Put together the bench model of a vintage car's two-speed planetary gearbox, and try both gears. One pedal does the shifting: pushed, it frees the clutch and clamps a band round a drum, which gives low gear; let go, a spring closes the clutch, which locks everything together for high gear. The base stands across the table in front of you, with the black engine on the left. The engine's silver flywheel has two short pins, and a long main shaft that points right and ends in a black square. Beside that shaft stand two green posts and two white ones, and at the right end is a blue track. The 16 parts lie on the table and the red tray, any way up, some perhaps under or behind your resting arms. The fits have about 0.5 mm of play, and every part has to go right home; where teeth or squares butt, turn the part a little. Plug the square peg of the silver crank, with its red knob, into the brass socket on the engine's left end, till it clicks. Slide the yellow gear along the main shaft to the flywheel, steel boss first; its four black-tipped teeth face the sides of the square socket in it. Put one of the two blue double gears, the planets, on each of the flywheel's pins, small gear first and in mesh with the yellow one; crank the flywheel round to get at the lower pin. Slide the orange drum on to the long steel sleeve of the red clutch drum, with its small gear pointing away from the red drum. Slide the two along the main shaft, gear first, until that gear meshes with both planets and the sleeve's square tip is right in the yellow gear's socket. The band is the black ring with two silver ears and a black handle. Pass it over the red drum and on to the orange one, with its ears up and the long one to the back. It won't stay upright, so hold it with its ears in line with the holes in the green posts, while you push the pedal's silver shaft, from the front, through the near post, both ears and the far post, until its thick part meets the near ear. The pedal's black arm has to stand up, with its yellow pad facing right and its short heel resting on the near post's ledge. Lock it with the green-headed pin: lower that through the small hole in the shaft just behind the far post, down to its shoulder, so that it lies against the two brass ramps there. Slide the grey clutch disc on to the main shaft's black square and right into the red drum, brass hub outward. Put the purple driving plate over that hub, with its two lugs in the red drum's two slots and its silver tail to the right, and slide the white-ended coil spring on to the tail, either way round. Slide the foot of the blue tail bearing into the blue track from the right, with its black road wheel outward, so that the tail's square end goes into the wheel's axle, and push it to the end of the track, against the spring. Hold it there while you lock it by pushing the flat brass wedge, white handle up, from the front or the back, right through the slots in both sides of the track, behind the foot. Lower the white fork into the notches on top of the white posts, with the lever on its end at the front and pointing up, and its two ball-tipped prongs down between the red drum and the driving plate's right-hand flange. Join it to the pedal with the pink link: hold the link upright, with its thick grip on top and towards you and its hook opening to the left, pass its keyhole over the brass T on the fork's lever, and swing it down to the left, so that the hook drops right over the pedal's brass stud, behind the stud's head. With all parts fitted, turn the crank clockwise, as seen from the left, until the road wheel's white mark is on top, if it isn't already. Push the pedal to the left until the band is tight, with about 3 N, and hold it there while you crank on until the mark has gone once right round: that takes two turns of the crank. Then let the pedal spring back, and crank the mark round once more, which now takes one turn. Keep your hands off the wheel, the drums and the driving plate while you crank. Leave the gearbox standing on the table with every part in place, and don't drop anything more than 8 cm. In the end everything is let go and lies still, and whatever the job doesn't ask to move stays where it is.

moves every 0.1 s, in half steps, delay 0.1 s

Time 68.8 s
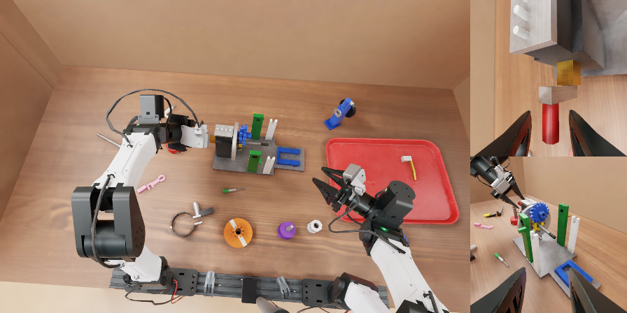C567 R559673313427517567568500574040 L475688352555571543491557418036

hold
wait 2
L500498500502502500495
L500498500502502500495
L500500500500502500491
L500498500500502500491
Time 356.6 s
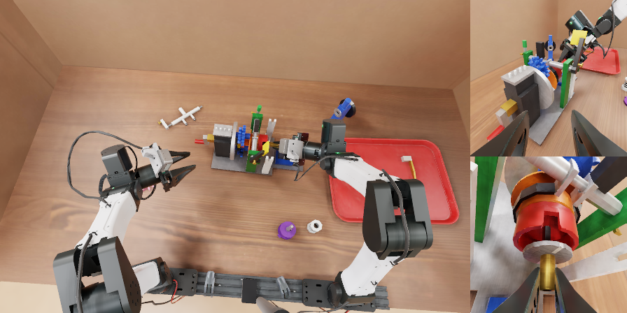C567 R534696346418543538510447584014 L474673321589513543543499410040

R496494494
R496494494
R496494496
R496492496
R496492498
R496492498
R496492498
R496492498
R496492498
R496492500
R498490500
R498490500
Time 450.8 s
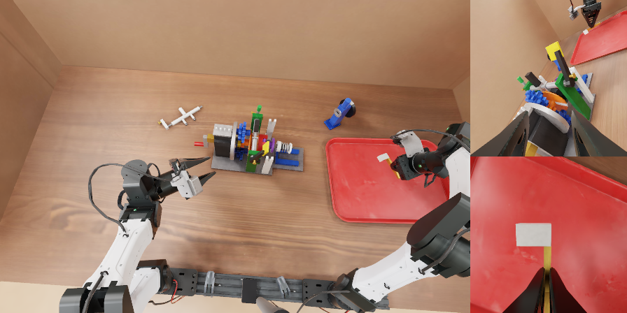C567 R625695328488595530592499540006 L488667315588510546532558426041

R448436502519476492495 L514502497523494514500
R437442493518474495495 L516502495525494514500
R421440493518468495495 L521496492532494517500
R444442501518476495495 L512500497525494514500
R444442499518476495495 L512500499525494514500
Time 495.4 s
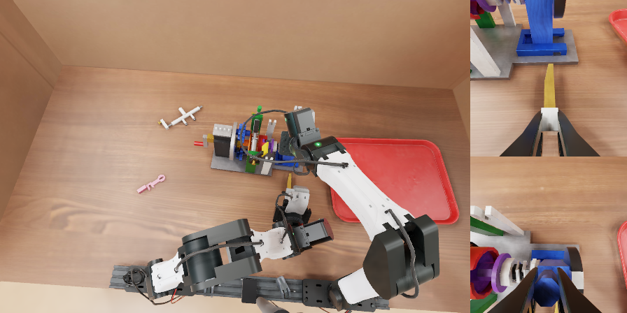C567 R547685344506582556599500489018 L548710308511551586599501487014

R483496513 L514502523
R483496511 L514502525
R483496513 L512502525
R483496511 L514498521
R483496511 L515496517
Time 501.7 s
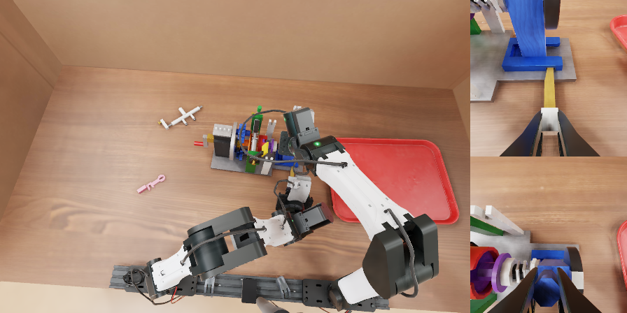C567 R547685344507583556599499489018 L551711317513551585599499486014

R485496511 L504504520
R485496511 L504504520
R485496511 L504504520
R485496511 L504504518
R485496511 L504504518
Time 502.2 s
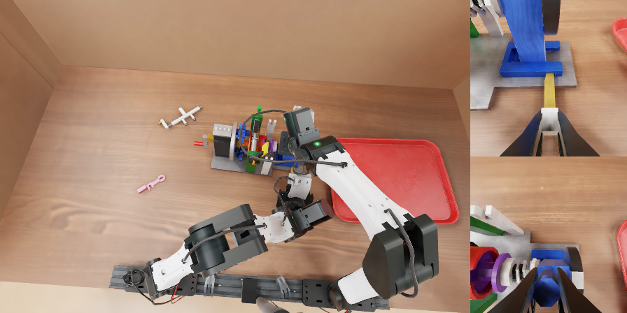C567 R547685344507583556599499489018 L552711320513551585599499486014

R485496511 L504504518
R485496511 L504504520
R485496511 L504504520
R485496511 L503504516
R485496511 L503504512
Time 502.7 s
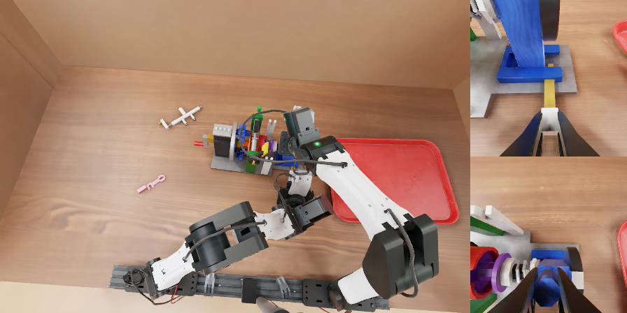C567 R547685344507583556599499489018 L552711322513551585599499485014

R485496511 L501504510
R485496511 L501504508
R485496511 L501504508
R485496511 L501504508
R485496511 L501504506
R485496511 L500504502
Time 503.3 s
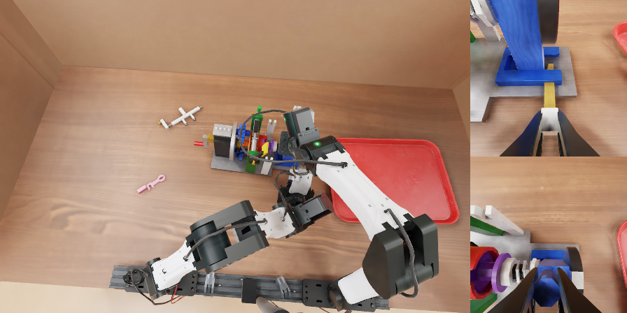C567 R547685344507583556599499489018 L553711323513551585599499486014

R485496511
R485496511
R485496511
R485496511
R485496511 L498502502
R485496511 L499502506
R485496511 L499502510
R485496511 L499502512
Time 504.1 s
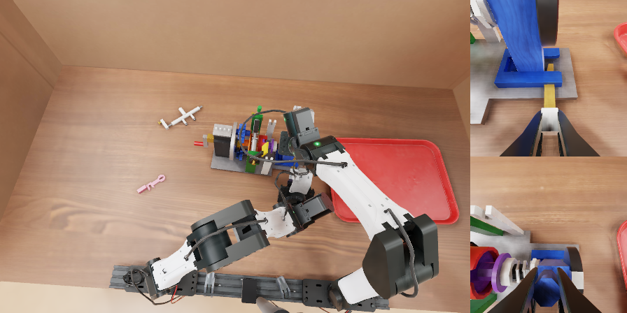C567 R547685344507583556599499489018 L553712324512551585599500486014

R485496511 L499502512
R485496511 L499502512
R485496511 L499502512
R485496511 L499502514
R485496511 L499502514
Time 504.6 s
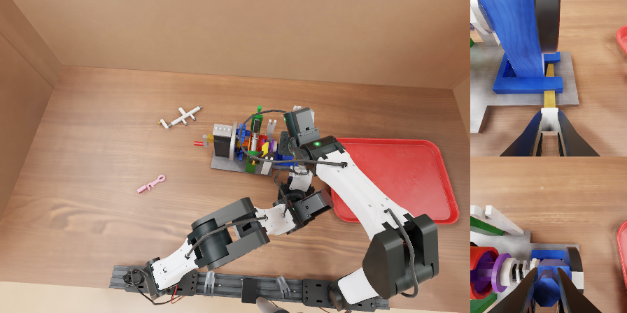C567 R547685344507583556599499489018 L553712326512551585599500486014

R485496511 L499502514
R485496511 L499502512
R485496511 L499502512
R485496513 L499502512
R485496511 L499502514
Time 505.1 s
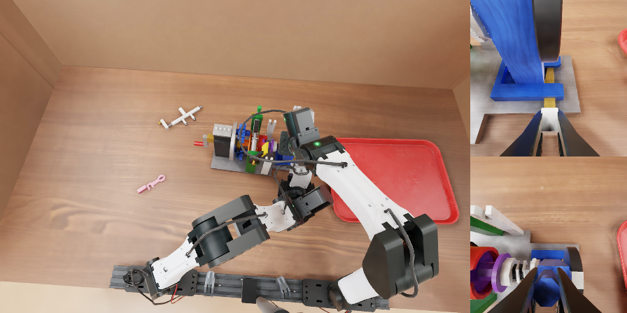C567 R547685344507583556599499489018 L553712328512551585599500486014

R485496511 L499502514
R485496511 L501502514
R485496511 L501502512
R485496511 L499502512
R485496511 L499502512
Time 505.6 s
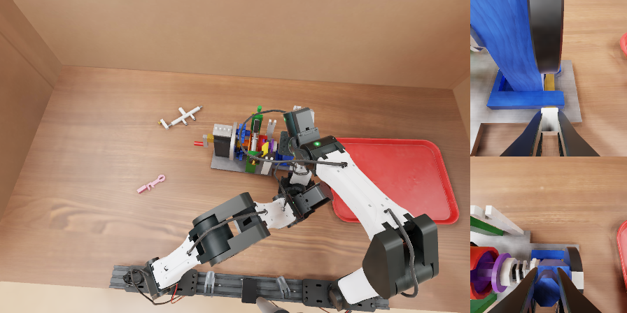C567 R547685344507583556599499489018 L554712330512551585599500486014

R485496511 L499502512
R485496511 L501502510
R485496511 L501502506
R485496511 L500502504
R485496511
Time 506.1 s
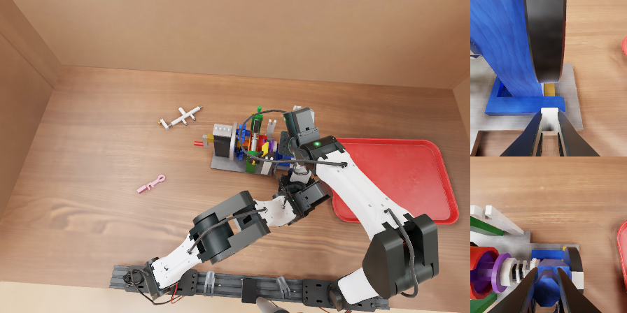C567 R547685344507583556599499489018 L554712332512551585599500486014

R485496511
R485496511
R485496511
R485496511
R485496511
R485496511
R493496511504498498490 L498500500
R503496508504500496490
R509496507503502494490 L500498500
R515498507503504492490 L498496500
R513498507503504492524 L498496500
R513498507503504492524
R515496507503504492516
R531496511505508488500
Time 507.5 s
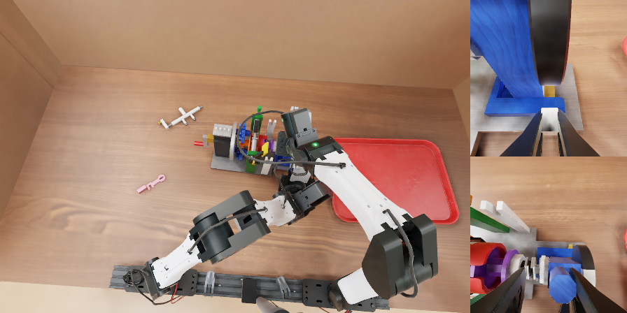C567 R545685343504583556600501491041 L554712332512551585599500486014

R531496511505508488500
R531496511503508488500
R529496510503508490500 L500496500500500498520
R525496510503506490500 L500496500500500498520
R521500506501504490500 L498496500500500498515
R518502504501504492500 L498484500
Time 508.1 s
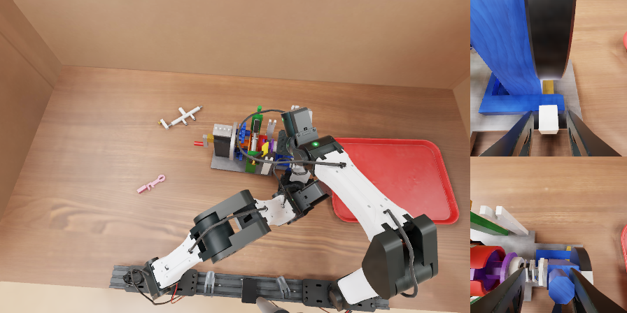C567 R545684344506582557599500490041 L554713332513553584599500485032

R516506503499502494500 L498484500
R510508499 L498484500
R503496488 L498484500
R498484476496500500500 L498486500
R493460460496498504500 L497482486
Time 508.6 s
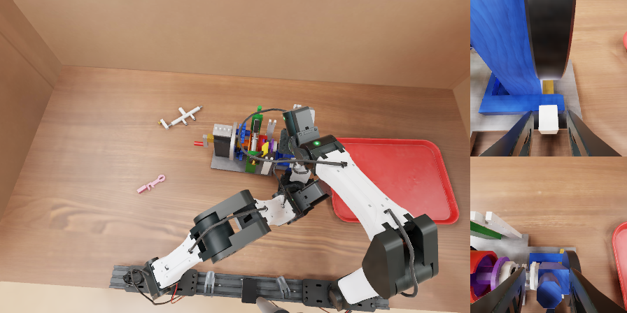C567 R548684344510582556599497488041 L554713332513553584599500485032

R488430453501498508500 L496480474504498500500
R483422465507498511500 L498478476
R496408476511498513500 L501472462
R516414475507498511500 L500468448
R528412470505496512500 L497464438
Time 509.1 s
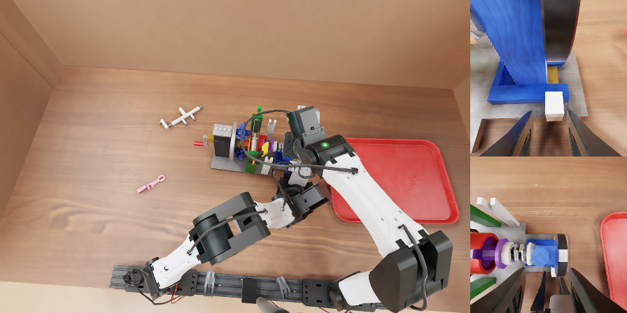C567 R550676337510584553599495489041 L552714328511553584599502485032

R550392472507496511500 L479430442505498490500
R562380471507494509500 L459402447507496483500
R540408479507494509500 L449388462510496479500
R507444487509492509500 L451394470510496479500
R487478487503490508500 L451414472509498483500
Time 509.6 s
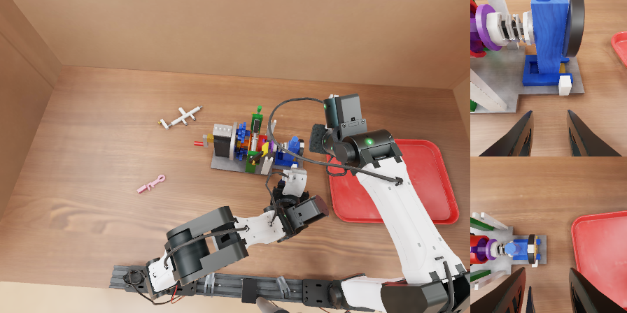C567 R562659334511583555599497486041 L545700318514551585599498485032

R485490487501492508500 L466444479507498489500
R487490487501494506500 L462450477505498490500
R487490487501494506500 L453450472505498488500
R489490489501496506500 L443440467507500485500
R493490493502496504500 L460448475507500487500
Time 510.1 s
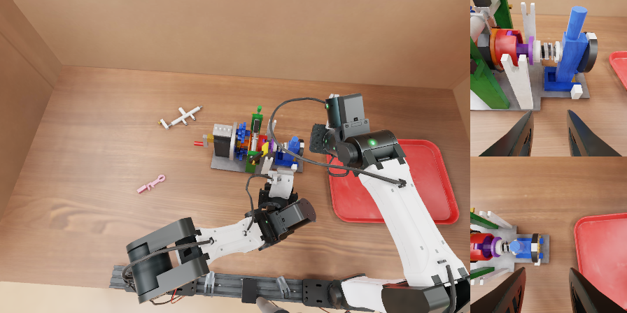C567 R561658333507583555599499489041 L535689314517547587599491485032

R496494494 L456460476505500488500
L443470471505500490500
L431466468505500488500
R502506500 L454468476505500488500
R502506500 L451474486503502494508
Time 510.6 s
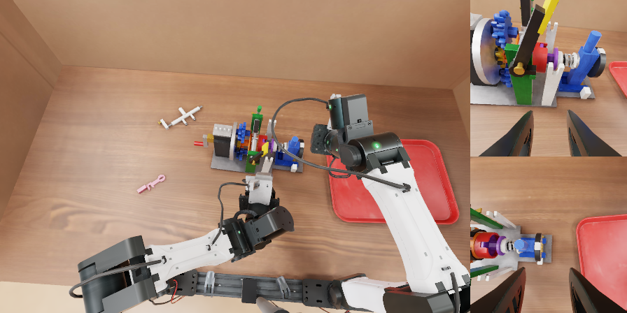C567 R560657333505583556599500490041 L523681309520542588598484485032

R500506500 L435486493500504502508
R500506500 L421484495501506506500
R502506500 L446486497501506506500
R502506500 L459496513494512523500
R500506500 L461506533487516539500
